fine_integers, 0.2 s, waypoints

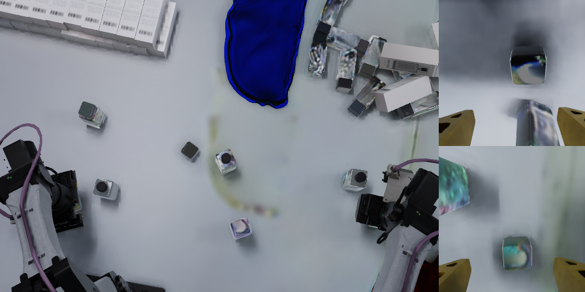R 281 -324 67, 17 -2 -99, -3 -100 2, 66. L 180 335 67, -4 -15 -99, 91 39 -10, 65. Camera 146 10 1259, 18 3 -98, 17 -98 0
28074,-32448,6697,31076,-443,2642,6558,18031,33469,6749,16869,25767,-2322,6466

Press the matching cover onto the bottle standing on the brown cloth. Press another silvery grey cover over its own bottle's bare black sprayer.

26551,-32713,6113,31394,124,484,6646,18265,34850,6087,16421,26592,-465,6596
